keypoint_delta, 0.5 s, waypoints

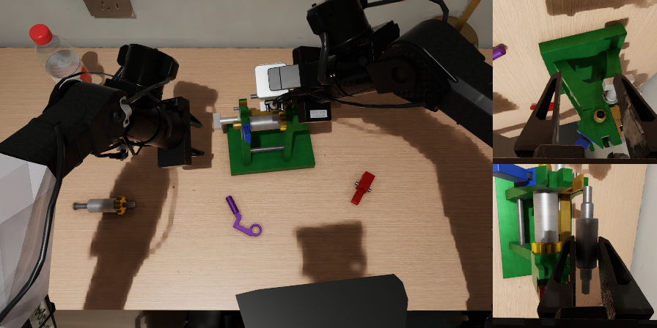R 55 510 324, -53 79 30, -10 -41 91, 18. L -85 583 278, 40 88 26, -6 -26 96, 43. Camera 683, 0 93 37, 100 0 0

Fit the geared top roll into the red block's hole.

R485515502497492518501507485 L444501480492508500494504477
